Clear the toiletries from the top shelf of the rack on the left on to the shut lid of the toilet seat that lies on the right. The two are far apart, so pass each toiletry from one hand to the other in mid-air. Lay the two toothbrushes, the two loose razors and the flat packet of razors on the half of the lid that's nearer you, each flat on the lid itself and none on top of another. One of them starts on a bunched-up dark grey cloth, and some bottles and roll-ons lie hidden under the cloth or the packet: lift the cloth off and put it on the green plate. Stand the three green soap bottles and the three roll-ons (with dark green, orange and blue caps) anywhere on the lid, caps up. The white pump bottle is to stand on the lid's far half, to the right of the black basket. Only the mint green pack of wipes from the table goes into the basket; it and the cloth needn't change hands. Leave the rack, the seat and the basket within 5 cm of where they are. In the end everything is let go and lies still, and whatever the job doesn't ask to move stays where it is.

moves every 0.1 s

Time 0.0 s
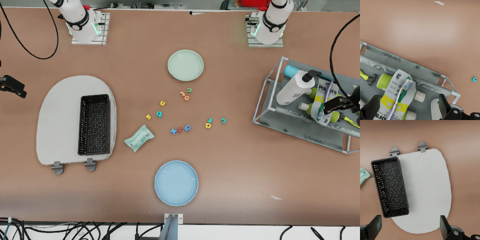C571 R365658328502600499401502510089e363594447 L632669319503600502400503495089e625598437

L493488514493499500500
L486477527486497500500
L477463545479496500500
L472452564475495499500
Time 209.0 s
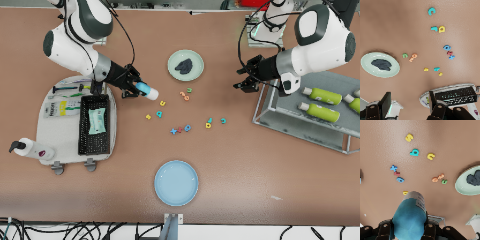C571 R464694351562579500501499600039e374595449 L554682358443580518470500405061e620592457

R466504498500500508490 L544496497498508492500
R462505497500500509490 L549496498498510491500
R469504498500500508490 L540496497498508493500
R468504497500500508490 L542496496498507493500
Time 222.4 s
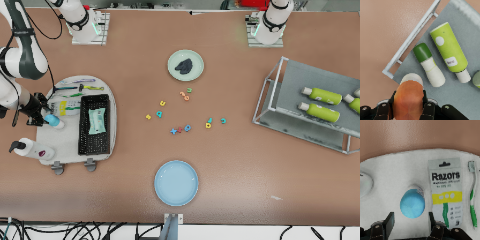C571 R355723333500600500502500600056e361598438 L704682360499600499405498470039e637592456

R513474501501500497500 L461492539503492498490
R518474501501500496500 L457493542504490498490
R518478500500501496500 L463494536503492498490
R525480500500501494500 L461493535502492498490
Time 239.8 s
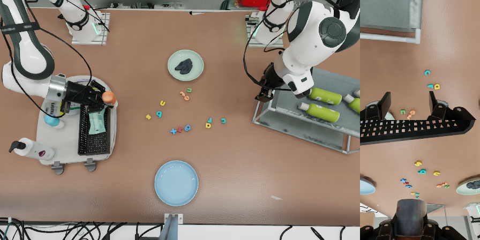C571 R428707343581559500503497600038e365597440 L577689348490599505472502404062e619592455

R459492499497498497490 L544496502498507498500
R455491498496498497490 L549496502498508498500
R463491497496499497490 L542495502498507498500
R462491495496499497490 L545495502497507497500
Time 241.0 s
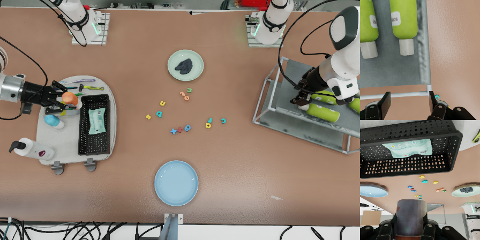C571 R392703340582557499504496600038e356598440 L611690345490599505459500409062e624591457

R461501488496497496490 L549497501498508494500
R456502487496497496490 L554497500498509494500
R464502488496497496490 L545496501498508495500
R462504488496498496490 L547497500498508495500
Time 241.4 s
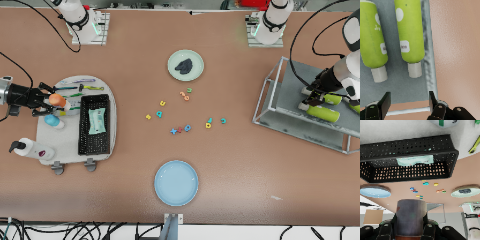C571 R381703338583555499504496600038e352600436 L623690344491600504454499411062e625591457

R461506488496497496490 L549497499499508495500
R456507487496497497490 L553498497499509495500
R464506488496497497490 L545498497499508495500
R462508488496498497490 L547498495499508495500
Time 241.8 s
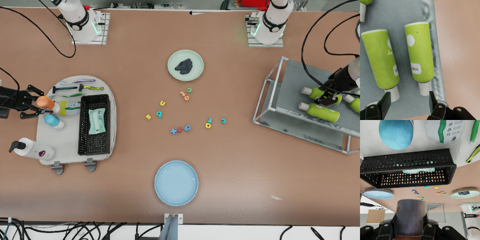C571 R369704337584555499504496600038e348603432 L635690344493600503450499413062e627591456

R461511488496497496490 L548499493499508495500
R457513488496497496490 L553500490499509495500
R464511489496497496490 L546500490499508495500
R463515488496497496490 L548501489500508495500
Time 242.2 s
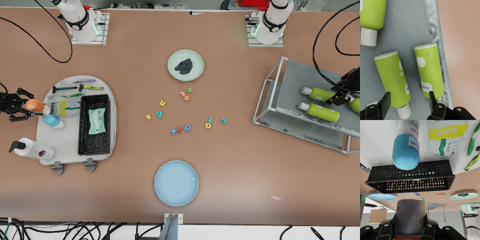C571 R358707335585553499504496600038e343607428 L647690344493600502446498416062e629592455

R463518488496497497490 L550501489500508495500
R459521488496497497490 L555500488499509494500
R467518489496497497490 L547500490500508495500
R470524490495497497490 L548500490500508495500
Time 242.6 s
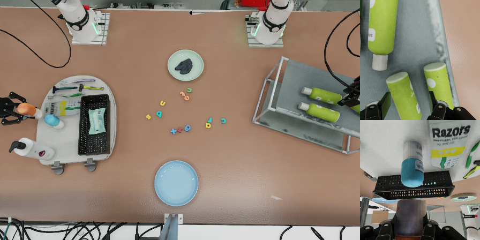C571 R347712333585552499504496600038e337613423 L659690342495600501442498419062e631593452

R472530490495497497490 L550500489500508495500
R474535491495497497490 L553499489500509494500
R478530492496497497490 L547499490500508495500
R485530494496497497490 L543499491500507495500
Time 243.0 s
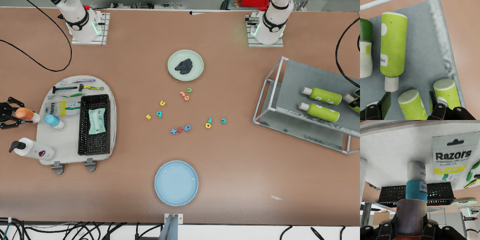C571 R340721332586552499504495600038e333620418 L670691341496600500438498422062e633594449

R491527494496497497490 L538499492500507495500
R496525495495497498490 L535499493500507495500
R498521496495497498490 L532499493501506495500
R498518496495497499490 L529498494501506495500
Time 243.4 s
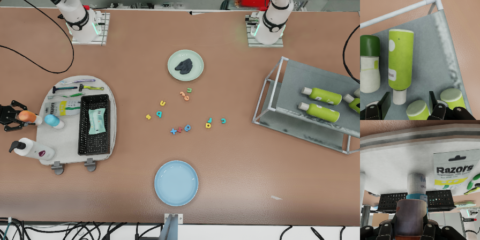C571 R339728332586551500503495600038e331625415 L677691340496600500436498423062e635595446

R498515495495498499490 L526498494501505495500
R497514494495498499490 L524498495501505496500
R497514494494498499490 L523498497501505496500
R497515494494498499490 L523498497501505496500
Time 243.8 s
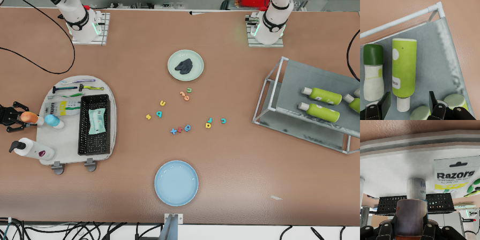C571 R339731332587550500502495600038e330627414 L681691339497600499434498425062e636596445

R497515495494498499490 L522498497501505496500
R498513495495499499490 L519498497501504496500
R498509494495499500490 L516498498501504496500
R498506494495499500490 L514498498501504496500
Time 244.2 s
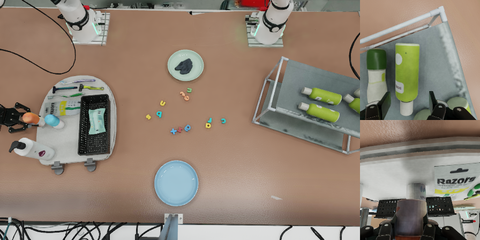C571 R339734332586550501502495600038e330628413 L683692339497600499434498425062e636596444

R498504494494499499490 L512497498501504496500
R498504494495499499490 L512497498501503496500
R499504495495499499490 L512497498501503496500
R499504495496499499490 L510498498501503497500
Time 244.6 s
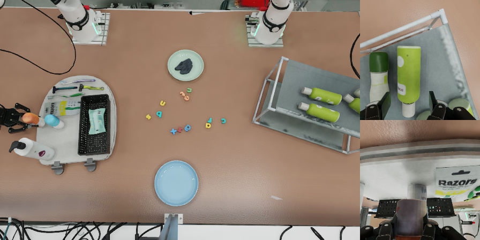C571 R339734331586550501501497600038e330629413 L685691338499600499433499426062e637596444

R499503496497500499490 L507499499501502498500
R499501496 L504500500
R500499497
R501498497
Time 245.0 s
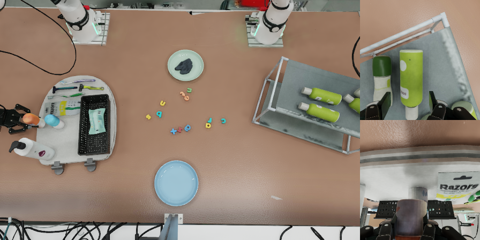C571 R338735331586550500500499600038e329630413 L687691338501600500432501427062e637597443

R502497497
R502497497
R502497498
R502498499
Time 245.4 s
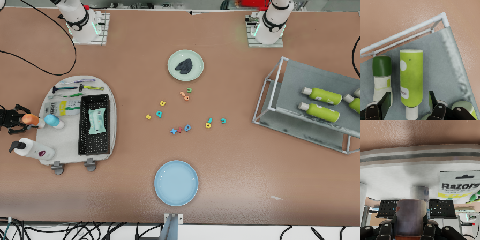C571 R338735330587550499501499600038e329630413 L687691338501600500432501427062e637597443

R501499500
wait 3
R497508501 L502512498
R494515501 L505523496
R492520501 L507530494
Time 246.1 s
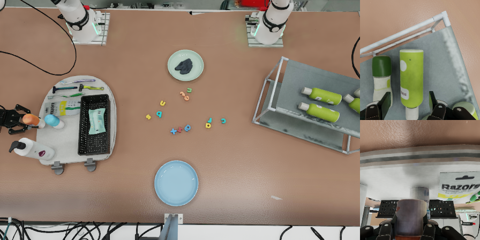C571 R338736330587549499502499600038e329631412 L687693338500600501432501427062e637597442

R492518500 L507528494
R496517499 L505527494
R500514497 L503523495
R502512497 L501520496
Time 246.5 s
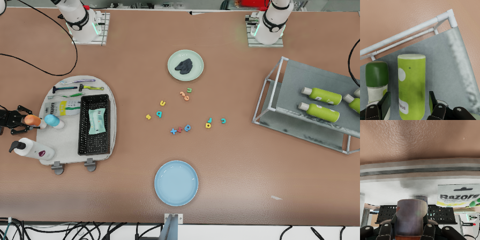C571 R337740331587549499502498600038e327633411 L688700337501600503432502427062e639599439

R503510496 L500518497
R502509497 L500517498
R502509497 L499516498
R502509497 L499515498
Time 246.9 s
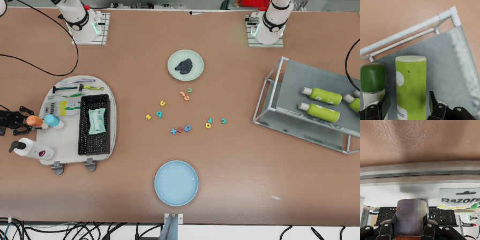C571 R338742331587549499502498600038e327634411 L689703337501600503431502427062e639599437

R502510498 L499515498
R502509498 L499514497
R501508498 L499511497
R501506498 L499508497
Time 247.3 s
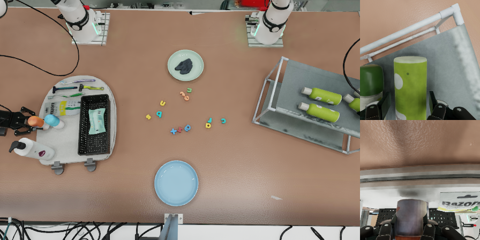C571 R339744331587549499502498600038e327635410 L689706337501600503431503427062e639600437

R500505498 L499506497
R500504498 L499505497
R500504498 L499505498
R500503498 L498503499
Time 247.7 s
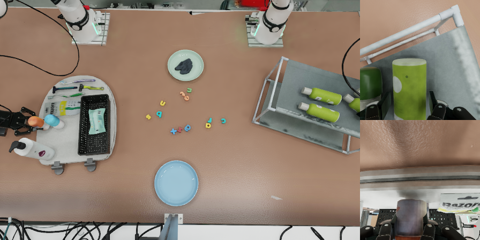C571 R338744331587549499502499600038e327635410 L689707337502600501431502427062e639600437

R501503498499499501520 L498501500499500501460
R500502499500499501520 L497500500499500501460
R500501500500499501520 L498499500499500501460
R499501500500500500514 L498498500500500501460
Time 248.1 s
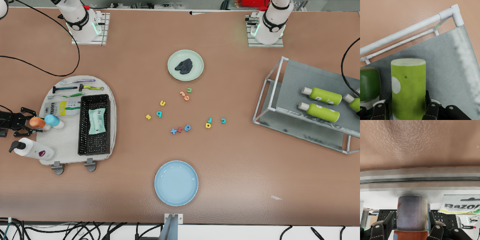C571 R339744330587549499501500600057e328635410 L689708336501600501431501427047e639600437

R498501501 L498499501500500501460
R498501502 L498499501500500501460
R499501502 L498499501
L498499501
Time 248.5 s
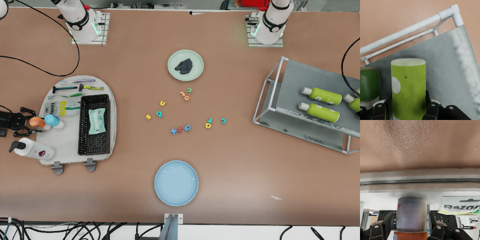C571 R338745330587550499501499600058e328635410 L689708336501600500431501427047e639600437

L499499501
L499499501
L499499501
L499499501
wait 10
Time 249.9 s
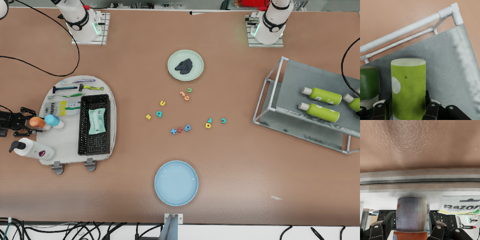C571 R339745330587549499501500600058e327636410 L688708337500600501431500427047e639600437

hold
R488492501 L500484500
R476485501 L499469500
R471482500 L500462499
R465464499 L486450499500498500490
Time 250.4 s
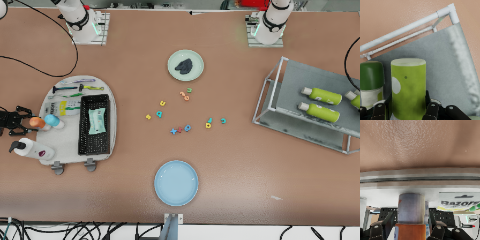C571 R334741330587549499502500600058e326635411 L687701338499600501431500428047e638598439

R463451500 L472444500502496501490
R476446501 L460452501503494502490
R490445503503500503500 L455462500503492503490
R503449505503499503500 L455472500503492503490
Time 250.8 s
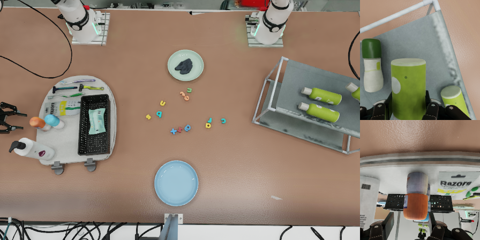C571 R327727329588547497502503600058e325632414 L675687339495600504433500426047e635596444

R508462506504499504500 L469484499502493502490
R521474511504499504500 L470488499503493502490
R532483514505499504500 L468489499503492503490
R542486517505500505500 L461487500503491503490
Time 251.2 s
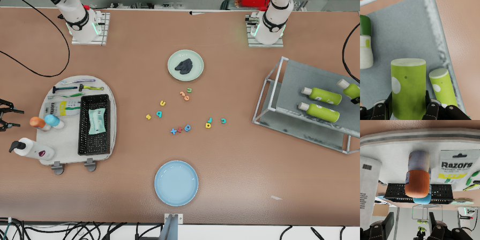C571 R332719329588548498501503600058e328626416 L664684341491599508436500423047e633595446

R535490514505500505500 L469488499502492502490
R538491514504501506500 L467489499502492502490
R539492514504502506500 L464490501502492502490
R542494515503502506500 L459492502503491503490
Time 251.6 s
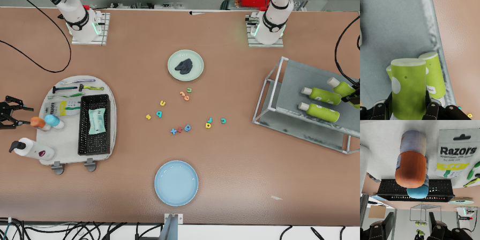C571 R344717332587550500499502600058e335619419 L653681341487599510440500420047e631594448

R535495513503502505500 L467494501502492502490
R537493512503502505500 L465497502502492502490
R539491511503503504500 L463500504502492503490
R543490510502503504500 L458502505503491504490
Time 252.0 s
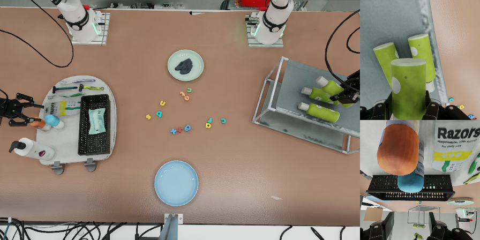C571 R355716334586552501498501600058e340613422 L641680342482598512444500417047e630594448

R535490509502503504500 L467502505503492502490
R536488509502503505500 L466503505503492502490
R538486509502503505500 L463503505502492503490
R542484509502504505500 L458504505502491504490
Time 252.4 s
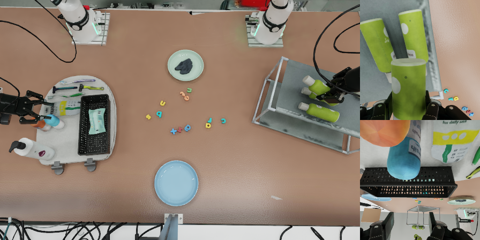C571 R366714336585553501498501600058e345608426 L629681344477596514448500415047e628593449

R534486509502503504500 L466503504502492502490
R535484510502503504500 L466503504502492502490
R536482510502503504500 L463504503501491502490
R539480509501504505500 L458504503501490503490
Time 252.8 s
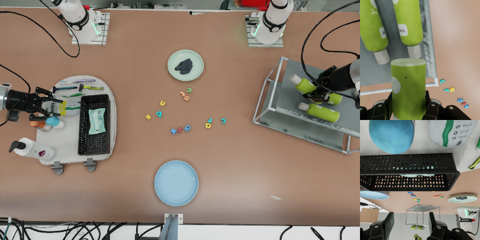C571 R377710338584554501498500600058e350604431 L617682346473595517452501413047e627593450

R532483508501503505500 L467504501500491502490
R534482509501503505500 L466505500500491502490
R535480509501503505500 L464505500500491503490
R538479509501504505500 L459506500501490503490
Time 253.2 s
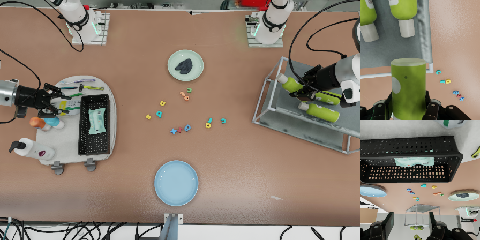C571 R388706340583556501498501600058e354600436 L605683348468593518456502410047e625593451

R531482508501503504500 L467505499500491502490
R533482509501503505500 L466505499500491502490
R534481509501503505500 L464505499500491503490
R538480508501503505500 L459505500500490503490
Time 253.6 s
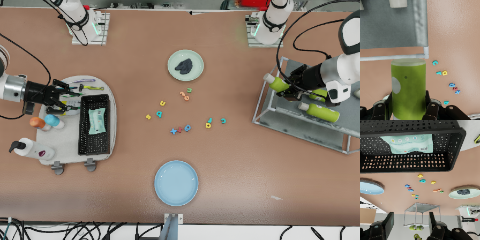C571 R398702342582558501498500600058e358597441 L593684349463591518460502409047e624593452

R531482507501503504500 L467505499500491502490
R532482508501503504500 L465505500500491502490
R533481508501504505500 L463505500500490503490
R537480509501504505500 L459505500500490504490
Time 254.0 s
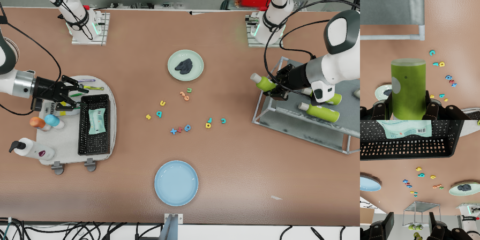C571 R408697343581559501498500600058e361595445 L581685350458589518464502407047e622593452

R530482508500503505500 L467504499500491503490
R532481508500503505500 L466504499500491502490
R533480508500503504500 L464504499500490503490
R537479508500504504500 L458505499500489504490
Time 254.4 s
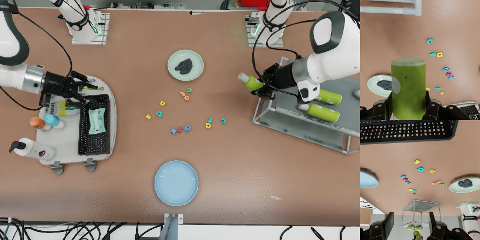C571 R419693345580561501498500600058e363594450 L569686352453587517468501405047e621593452

R530483507500503504500 L467505499500491503490
R531482508500503505500 L466505500500491503490
R532481508500503505500 L464505499501490503490
R536479508500504504500 L458505498501489504490
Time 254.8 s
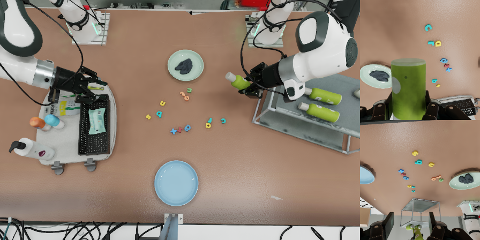C571 R429689347578562502498500600058e366593453 L557687353448584516473501404047e619593453

R530481506500504504500 L466505497500491502490
R531481507500503504500 L464506497500491503490
R533480506500503504500 L462506497501490503490
R537478506500503504500 L458507496501489504490
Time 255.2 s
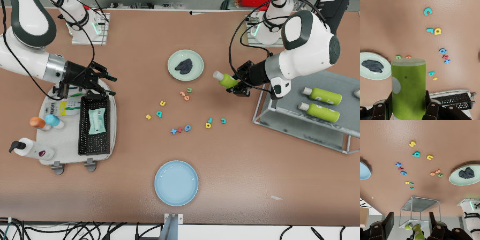C571 R439685350577564502498499600058e367592456 L545688355444582513477500403047e618593453

R531480504500503504500 L466507495501491503490
R533478503499503504500 L463508495501491504490
R534477503499503504500 L461509494501491504490
R537476503499503504500 L455511493502490505490
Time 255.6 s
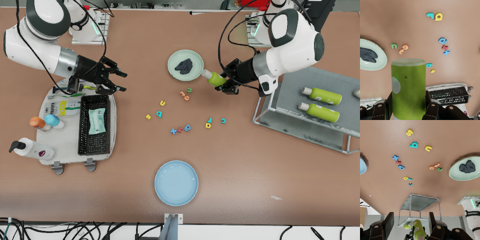C571 R450680352576565502499499600058e369592458 L534688357440579511482500402047e616593453

R530479502499503504500 L463511492502491503490
R531479502499502504500 L461511492502491504490
R532478502499502505500 L459510492502491504490
R536477502499502505500 L454510492501490505490
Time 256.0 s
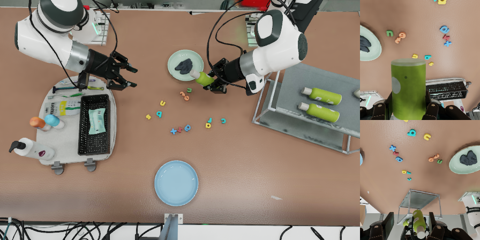C571 R461675354576565501500498600058e371592459 L522690359436576509487500401047e614594452

R529481501499502505500 L462509491501491504490
R531482502499502506500 L459509492501491504490
R532483501499502507500 L457509491502491504490
R534483500499501507500 L455508490502490505490
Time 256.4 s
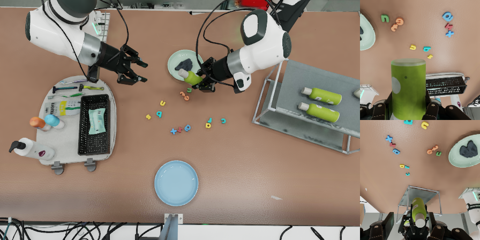C571 R470670356575567501500498600058e372592460 L511691361432573505491500400047e611594450

R531484498499501506500 L459507489502491505490
R529493495499501505500 L471506487502493503490
R525502492499501504500 L483505485501494502490
R522508490499501504500 L491503483501495501490
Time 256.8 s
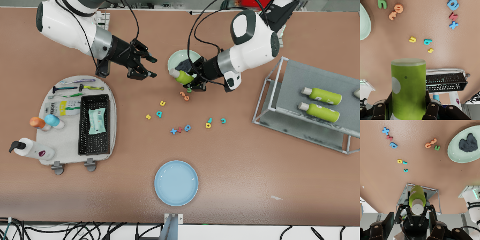C571 R478668359574568501500498600058e373592459 L504692362430571504494500400047e609596448

R520509490499501504500 L494502483501495501490
R518507490499501504500 L494502484501495501490
R516504490499502504500 L495502484501495501490
R514501491498502503500 L495503487501496500490
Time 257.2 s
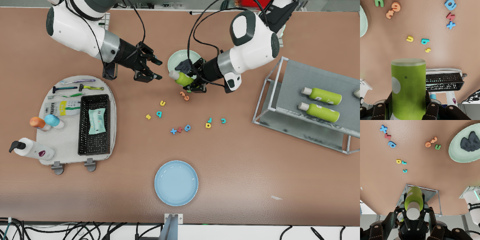C571 R483671358573568501500498600058e375593456 L503692359430571502497500400047e609596447

R513500492498502503500 L496503491
R513500492498501503500 L497502495
R513500492499501503500 L498501499
R510499492499501503500
